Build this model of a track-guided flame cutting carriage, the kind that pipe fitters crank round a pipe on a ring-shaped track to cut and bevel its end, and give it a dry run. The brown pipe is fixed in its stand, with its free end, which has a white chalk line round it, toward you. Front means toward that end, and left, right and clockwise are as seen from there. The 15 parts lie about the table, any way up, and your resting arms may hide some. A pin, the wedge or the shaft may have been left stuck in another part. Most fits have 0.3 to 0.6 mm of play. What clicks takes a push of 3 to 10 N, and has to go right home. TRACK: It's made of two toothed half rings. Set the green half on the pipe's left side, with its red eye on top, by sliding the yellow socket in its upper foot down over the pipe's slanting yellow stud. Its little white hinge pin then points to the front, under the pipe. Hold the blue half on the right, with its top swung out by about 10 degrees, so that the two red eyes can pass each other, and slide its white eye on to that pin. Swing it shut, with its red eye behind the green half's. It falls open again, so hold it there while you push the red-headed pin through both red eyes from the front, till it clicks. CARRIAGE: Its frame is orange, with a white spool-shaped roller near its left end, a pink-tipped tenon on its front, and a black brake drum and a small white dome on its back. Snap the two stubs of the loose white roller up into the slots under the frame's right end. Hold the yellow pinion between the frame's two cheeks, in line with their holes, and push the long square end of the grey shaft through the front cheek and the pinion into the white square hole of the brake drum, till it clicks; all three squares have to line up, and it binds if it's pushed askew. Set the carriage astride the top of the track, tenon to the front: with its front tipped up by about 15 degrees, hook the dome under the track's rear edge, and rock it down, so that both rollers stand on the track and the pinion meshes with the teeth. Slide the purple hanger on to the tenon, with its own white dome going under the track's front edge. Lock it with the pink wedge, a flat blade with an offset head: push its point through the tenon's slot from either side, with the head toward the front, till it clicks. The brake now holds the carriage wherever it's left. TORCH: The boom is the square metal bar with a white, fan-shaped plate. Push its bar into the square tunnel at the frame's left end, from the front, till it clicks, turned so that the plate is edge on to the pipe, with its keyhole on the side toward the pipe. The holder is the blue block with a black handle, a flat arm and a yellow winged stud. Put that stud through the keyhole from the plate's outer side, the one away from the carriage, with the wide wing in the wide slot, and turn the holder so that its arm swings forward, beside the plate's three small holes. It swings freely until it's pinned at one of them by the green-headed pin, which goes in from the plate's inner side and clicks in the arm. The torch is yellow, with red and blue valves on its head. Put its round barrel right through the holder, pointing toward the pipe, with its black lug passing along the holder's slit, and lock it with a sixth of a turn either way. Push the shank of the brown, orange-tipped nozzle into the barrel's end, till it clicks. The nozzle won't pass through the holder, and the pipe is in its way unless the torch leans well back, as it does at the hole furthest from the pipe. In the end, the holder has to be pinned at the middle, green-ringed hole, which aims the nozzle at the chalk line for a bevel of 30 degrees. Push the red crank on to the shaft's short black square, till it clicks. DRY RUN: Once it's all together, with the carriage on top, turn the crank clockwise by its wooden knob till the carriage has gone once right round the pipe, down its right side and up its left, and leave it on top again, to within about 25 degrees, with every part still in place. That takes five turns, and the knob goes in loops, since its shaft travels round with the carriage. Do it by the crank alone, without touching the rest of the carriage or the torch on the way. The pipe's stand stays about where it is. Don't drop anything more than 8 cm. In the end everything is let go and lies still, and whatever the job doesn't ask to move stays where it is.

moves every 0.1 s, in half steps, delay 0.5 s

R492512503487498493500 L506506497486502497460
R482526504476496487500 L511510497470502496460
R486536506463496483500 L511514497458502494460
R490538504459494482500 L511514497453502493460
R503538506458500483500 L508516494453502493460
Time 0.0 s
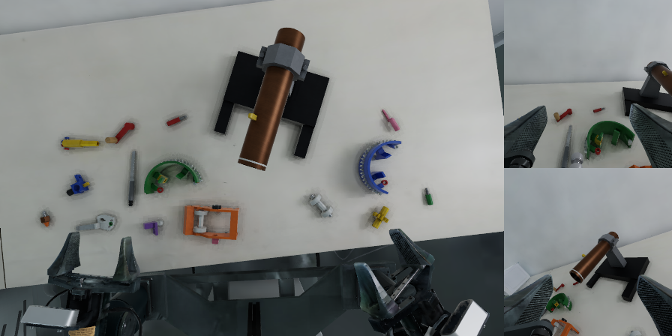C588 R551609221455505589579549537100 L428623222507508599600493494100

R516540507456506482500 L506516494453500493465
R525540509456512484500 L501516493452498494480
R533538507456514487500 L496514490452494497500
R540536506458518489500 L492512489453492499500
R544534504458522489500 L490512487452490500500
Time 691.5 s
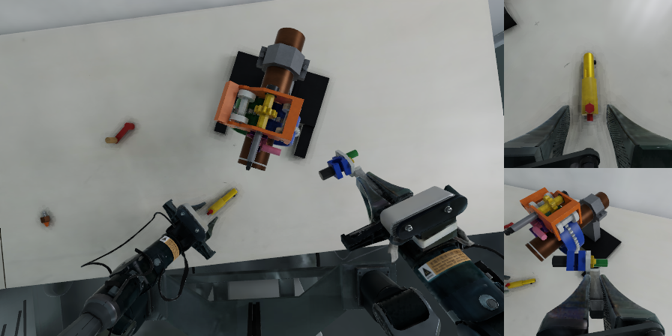C588 R544605249470567568591499541012 L470671226546579541564502423045

L508500503
L507498501
L507496501
L506496500
L506498500501500496460
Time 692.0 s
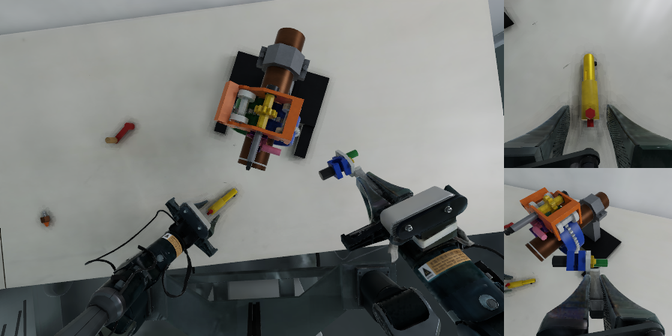C588 R544605249470567568591499541012 L471672227546579541564502423045

L503498500503500497460
L501500499501500499470
L499502496500500500482
L497502494499500501482
L497502497499500501482
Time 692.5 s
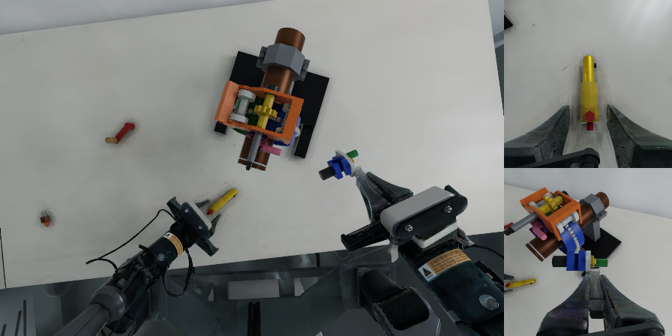C588 R544605249470567568591499541012 L472673227547578541564502423038

L497502497
L497502497
L497502497
L497502497
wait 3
R470504490499500513490
R442506482496500524490
R438510480494500525490
R435516474490500530490
R431522470487498533490
R443520474487498527490
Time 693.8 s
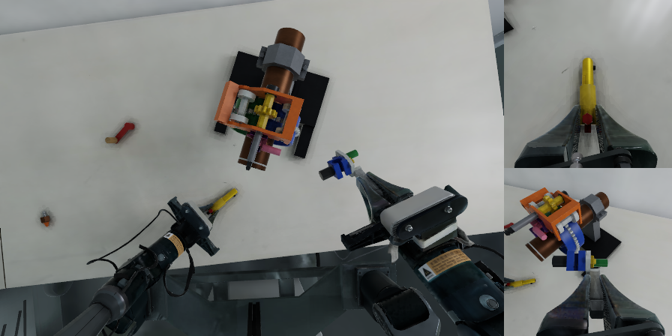C588 R544605249469566568591500541012 L472672227548577542564502423020

R441522472483498531490
R434524467480498537490
R427528463474500542490
R428530462472502542490
R434530465467506541490
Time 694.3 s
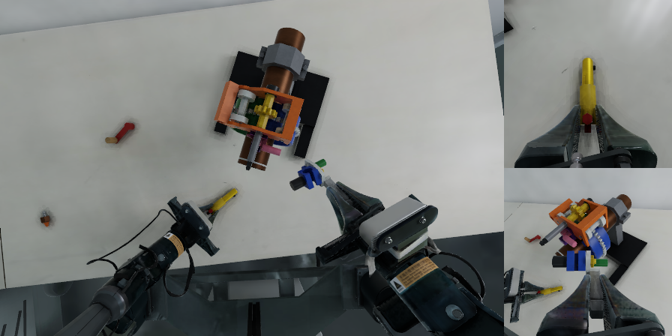C588 R531606244456561566589519542012 L472672227547577542564502423020

R439530467467508538490
R448532470466510537490
R453536473465512535490
R460538477463514534490
R463540480463516531490
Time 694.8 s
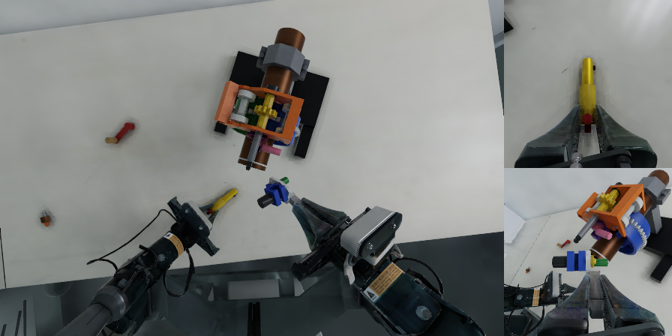C588 R517608237440554559579548537012 L472672227547578542564502423020

R470542484465520530490
R476546487463522528490
R483550491463524525490 L500484500
R487554493463526523490 L500468500
R493560496465528521490 L500454503
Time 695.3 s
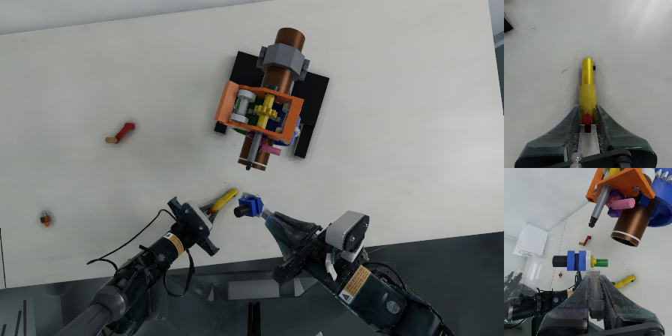C588 R507613232430548552565574518012 L472672227547578542564502423020

R496564499463530520490 L504446510503498497490
R499564499466532517490 L494436531508486503490
R501564499470530516490 L483428548511474508490
R506552500477524508490 L483440545508474508490
R507554499477524508490 L489432537503472506490
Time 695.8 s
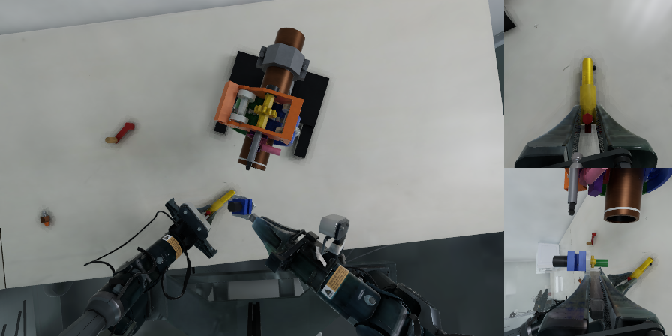C588 R502619229429546553548587490012 L471670226546579541564502423020

R507558496479524510490 L493420530499470504490
R507556496480522508490 L499424524497474500490
R504560493480522511490 L507420507490472496490
R499562490479522513490 L514414497484472493490
R499556490482520513490 L517420494484474493490
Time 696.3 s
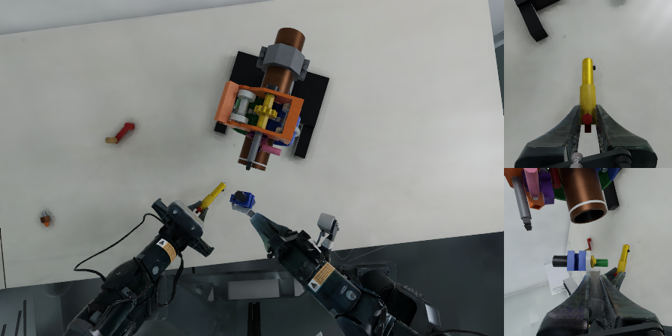C588 R501628229433547558532588465012 L467661230536580548571509431020

R487552482483512514490 L524422482480476489490
R476550473484506516490 L531422472477476489490
R473548470484502516490 L533424470479478487490
R484536479489500508490 L538426462475480486490
R497524489 L542430455473482484490
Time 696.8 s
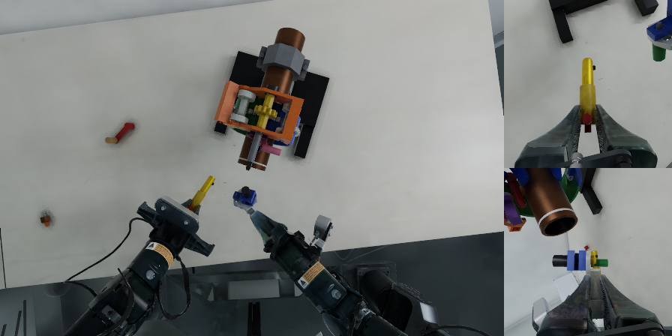C588 R500637228439548562513584448012 L465646232522584549584509447019

R504518493 L544438456475484486490
R508518494500498494490 L547456451472484486490
R508518494501498493490 L545474449470486487490
R508518494501498493490 L544484451472488489490
R507516496500498494490 L534488469482492490490
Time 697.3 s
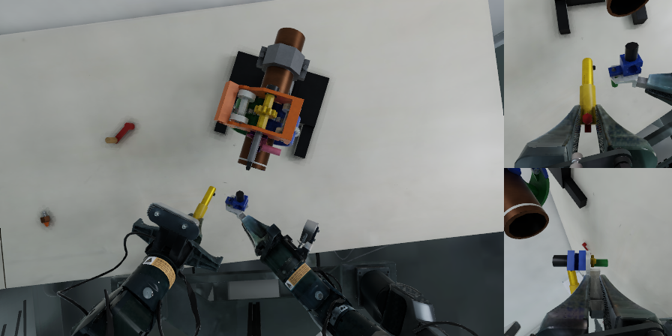C588 R495643224436546561500579439012 L470633225519591537591498459019

R504510499 L528500480489494492490
R503504500 L527508487492496492490
L525512489492496492490
L523510494494496492490
L520508506499498493490
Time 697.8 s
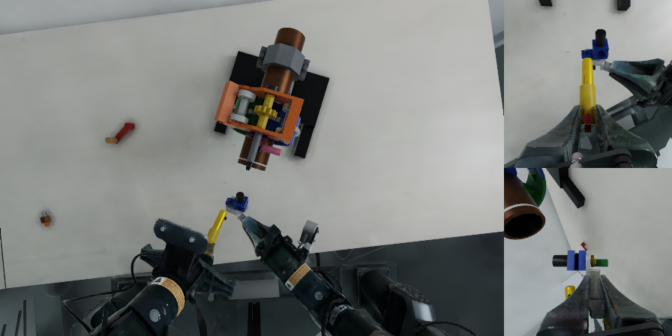C588 R495645224436547561501579439012 L477627214522596520594485469019

L520506514500498494490
L520506520
L520506523
L518506524503498494490
L518500521504498493490
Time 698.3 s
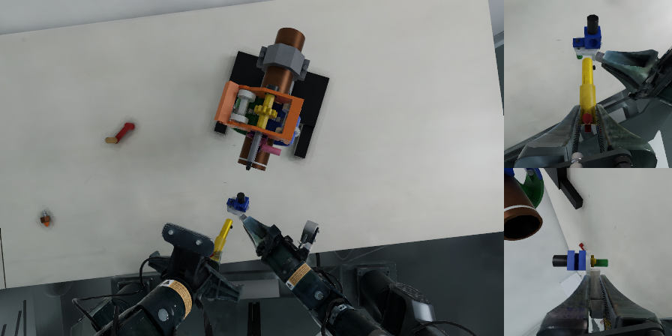C588 R495645223436548560502579439012 L480629210523596514594481472019

L516496518504500493490
L514496514503500494490
L513496513
L513494513503498494490
L513494513503498494490
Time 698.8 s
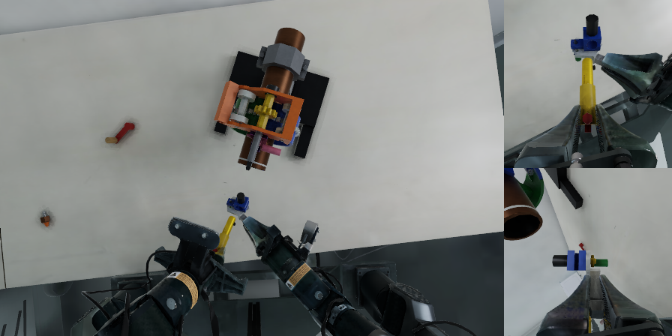C588 R495645223436548560502579439012 L481631211523596513594481472019

L511494511
L508494508
L506494506
L503496503
hold
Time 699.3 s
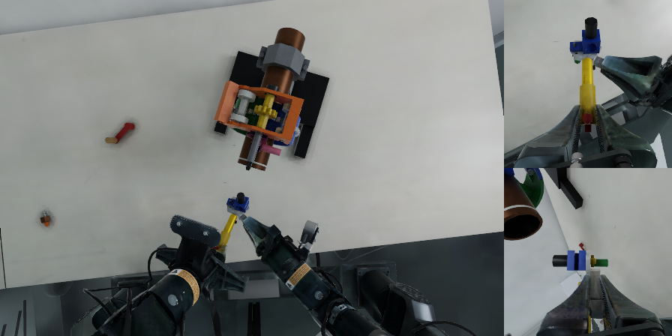C588 R495645223436548560502579439012 L482632212523596513594481472019

hold
hold
L504500501501500501490
L508502506501498504490
L511504508501496507490
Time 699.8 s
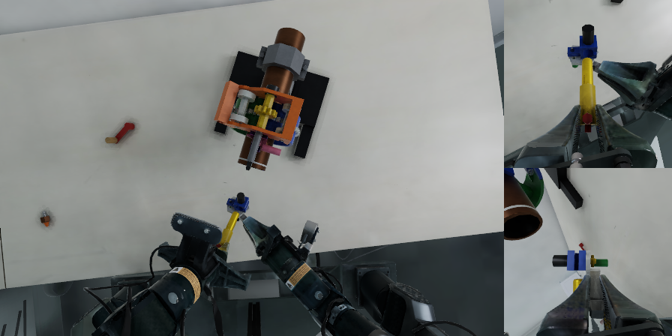C588 R495645223436548560502579439012 L483631213525596514594479473019

L510504510503496508490
L503504506501498507490
L496504501
L494502497
L494502497
L494502497
L493502496
L494502497
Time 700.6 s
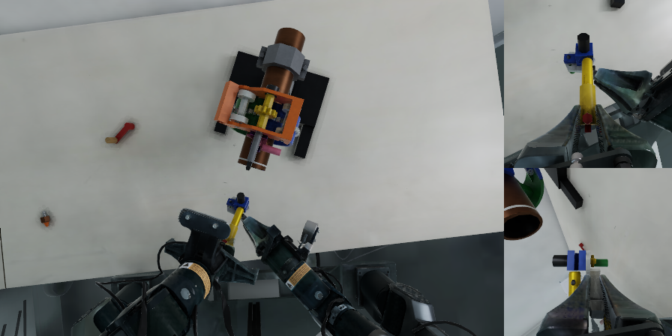C588 R495645223436548560502579439012 L486631215524596515595481474019

L496502499
hold
hold
hold
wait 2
L499500499499502501490
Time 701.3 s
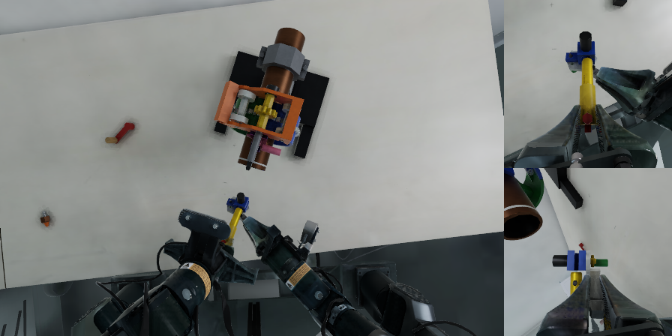C588 R495645223436548560502579439012 L485631215522596515595483474019

L499502501
L500502503
L503504506
L503502506
L504502507
L506502508
L504502510
L504502510
L504502510
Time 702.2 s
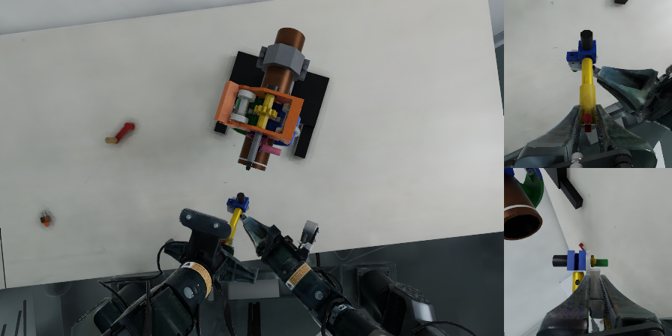C588 R495645223436548560502579439012 L485632215521597515595484474019

L504500510
L504500510
L504500510
L504500510
L504500507
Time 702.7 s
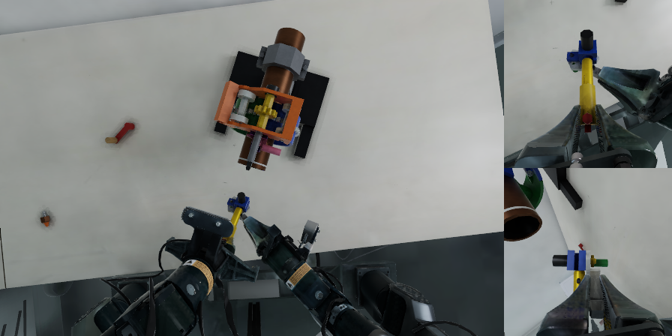C588 R496646223436548560502579439012 L485633215520597514595484473019

L503500506
L503500506
L503500503
hold
R496498499
R496498499
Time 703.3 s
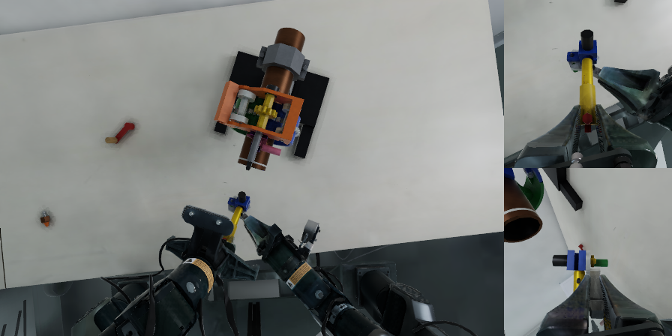C588 R496646224437548560502579439012 L485633216520597514595484473019

hold
L504498501
L508496503504500499490
L506498503
L503498503501502499490
L500498506
L499496504500502500490
L500494506
L500494506
L503492506501498501490
L504492504
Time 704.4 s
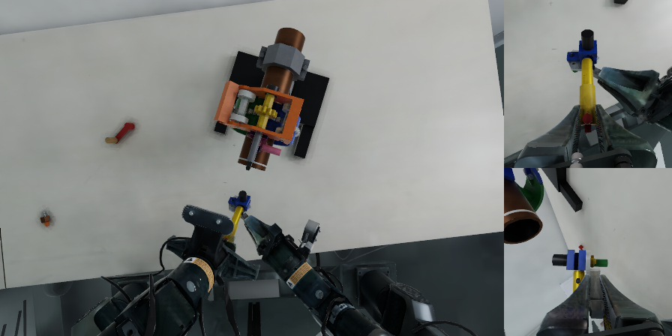C588 R496646224437548561502579439012 L485633216521597514595483474019

L506492503
L507494501506498500490
L504494501504500499490
L501496504
L501496504
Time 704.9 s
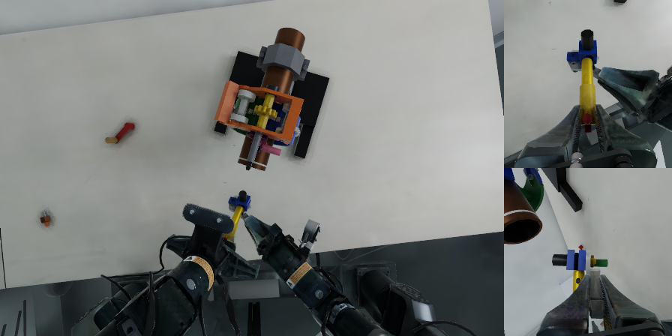C588 R496646224437548561502579439012 L485633216521597513595483473019

L501496504
L501496504
L501496504
L501496504
L501496504
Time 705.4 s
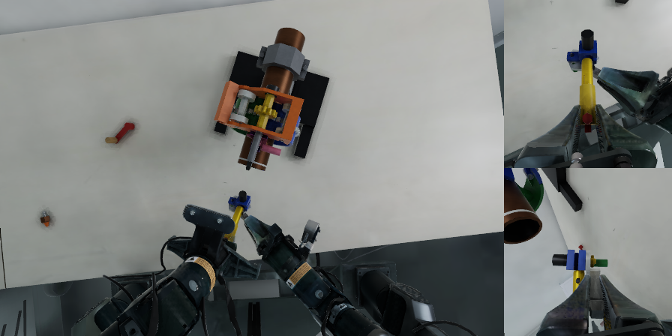C588 R496646224437548561502579439012 L486633216520597513595484475019

L501496504
L501496504
L503496503
hold
R508508503 L501498493
R511510503 L500498492
R510510501 L500498492
R510510501 L503502497
R510508501 L503506503
R510508501 L503510508
R507508501 L504512513
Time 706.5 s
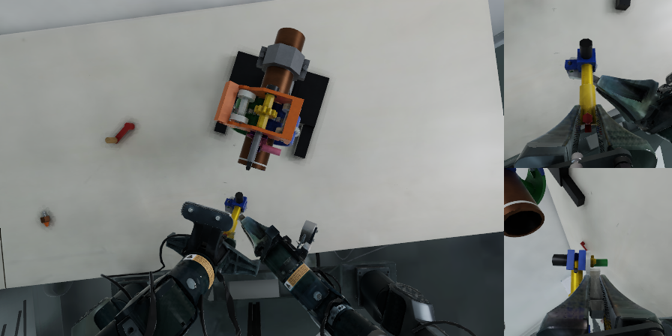C588 R494644223435547560502580440012 L486633218521597516595484475019

R507506501 L506514514
R504504501 L504512516499498501490
L503512517
L501512518
L501512518
L501512518
L497508514
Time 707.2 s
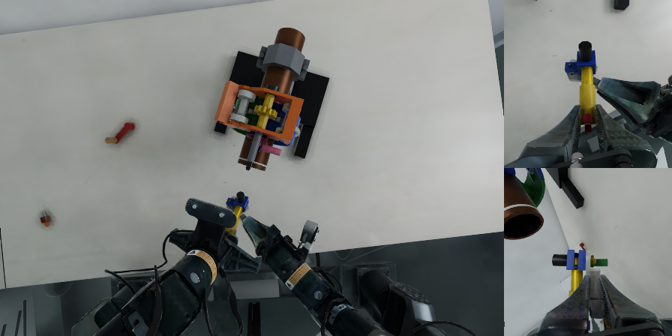C588 R495645224436547560502580440012 L486634219521597516595484472019

L499508513
L497508511
L497506508
L496504507
L494502506
